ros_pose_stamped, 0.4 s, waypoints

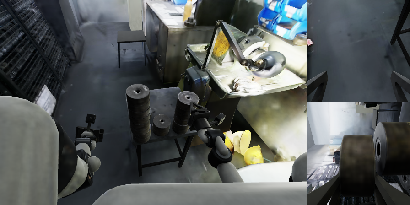R 536 -142 244, 98 19 -2, -2 1 -100, 41. L 577 361 -1, 75 10 -66, -2 -98 -18, 89. Base. Camera 64 58 723, 72 -5 -69, -3 -100 4
right_pose: {position: {x: 0.5363, y: -0.1423, z: 0.2444}, orientation: {x: -0.546, y: 0.458, z: -0.444, w: 0.543}}
right_gripper: {position: 0.0408}
left_pose: {position: {x: 0.5772, y: 0.3608, z: -0.0010}, orientation: {x: -0.909, y: 0.046, z: -0.407, w: 0.078}}
left_gripper: {position: 0.0893}
base: {forward: 0.0000, left: 0.0000, turn_left: 0.000}

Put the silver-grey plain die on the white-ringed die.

right_pose: {position: {x: 0.5369, y: -0.1502, z: 0.2427}, orientation: {x: -0.547, y: 0.459, z: -0.448, w: 0.538}}
right_gripper: {position: 0.0265}
